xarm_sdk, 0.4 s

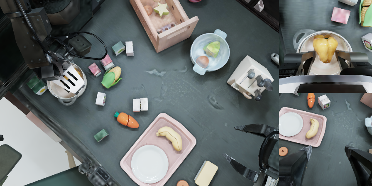R -4 -175 189, -18 69 -70, 97 26 1, 62. L -162 277 39, 0 0 -100, 1 -100 0, 43. Camera -107 17 731, 9 9 -99, 66 -75 -1
right.set_servo_cartesian([-3.7, -174.6, 188.9, 179.4, -45.5, 105.3])
right.set_gripper_position(846)
left.set_servo_cartesian([-162.0, 277.4, 38.6, -179.7, 0.2, 0.6])
left.set_gripper_position(579)

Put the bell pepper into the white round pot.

right.set_servo_cartesian([-3.8, -174.6, 188.8, 179.4, -45.5, 105.2])
right.set_gripper_position(850)
left.set_servo_cartesian([-160.3, 282.0, 29.5, -178.9, -0.1, 0.7])
left.set_gripper_position(0)
